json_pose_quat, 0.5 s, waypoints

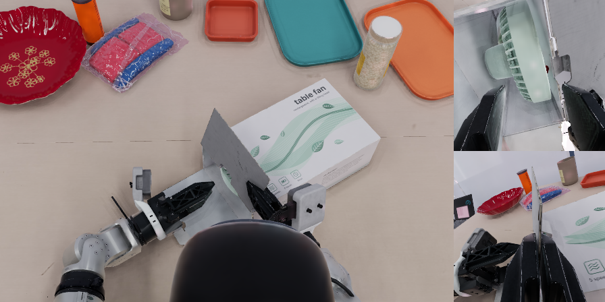R 303 -13 128, 81 58 -1, 54 -77 -35, 2. L 328 59 62, 57 -82 5, -24 -11 96, 48. Camera -60 14 815, 52 2 -85, 5 -100 1
{"right": {"position": [0.303, -0.013, 0.128], "rotation": [0.329, -0.705, -0.093, -0.621], "gripper": 0.002}, "left": {"position": [0.328, 0.059, 0.062], "rotation": [0.655, 0.680, 0.120, 0.307], "gripper": 0.048}}

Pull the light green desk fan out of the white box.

{"right": {"rotation": [0.329, -0.706, -0.093, -0.621], "gripper": 0.000}, "left": {"position": [0.348, 0.030, 0.058], "rotation": [0.665, 0.672, 0.123, 0.301]}}
